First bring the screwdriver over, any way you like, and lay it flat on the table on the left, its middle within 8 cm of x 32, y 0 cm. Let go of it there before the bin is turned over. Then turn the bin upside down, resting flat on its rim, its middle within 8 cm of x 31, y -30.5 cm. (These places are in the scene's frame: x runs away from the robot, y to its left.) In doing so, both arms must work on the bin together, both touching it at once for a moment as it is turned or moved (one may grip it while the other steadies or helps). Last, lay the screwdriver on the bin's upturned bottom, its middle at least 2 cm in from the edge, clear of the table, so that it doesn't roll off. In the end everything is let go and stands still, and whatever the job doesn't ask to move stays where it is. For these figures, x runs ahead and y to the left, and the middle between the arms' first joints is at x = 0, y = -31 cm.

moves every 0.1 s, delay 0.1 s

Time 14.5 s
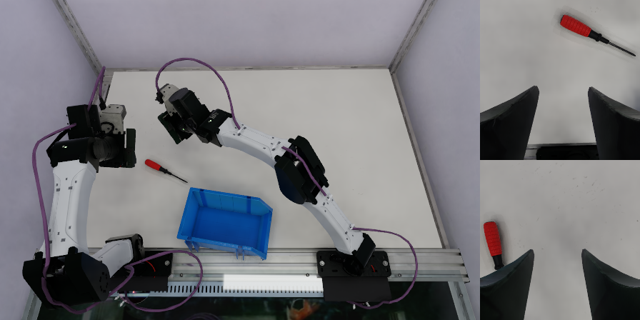C561 R444704394438557553566503575048 L416693360505582557599503487049

R569440521499512508500 L566500475489535508500
R572439517500513509500 L561501468490535509500
R574439515500513510500 L557502464491535510500
R576444509500514509500 L553504459492536511500
R576449504500513509500 L549505455493536512500
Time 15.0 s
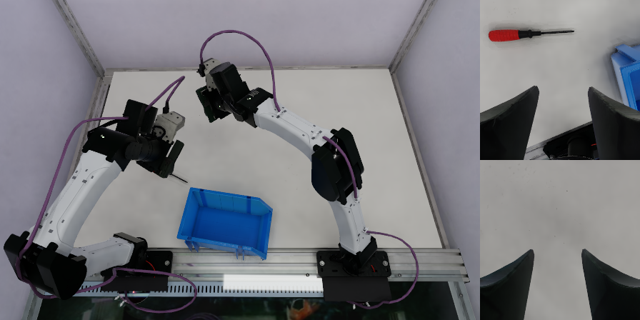C561 R475691403449559562580506560048 L444692352523588542581506442049

R576455497500513509500 L543507451495536513500
R577460492500513509500 L539508448496536514500
R577464486500514509500 L533509445498536514500
R577466483501515509500 L529510445499536514500
R575471477501515508500 L522511443500536514500
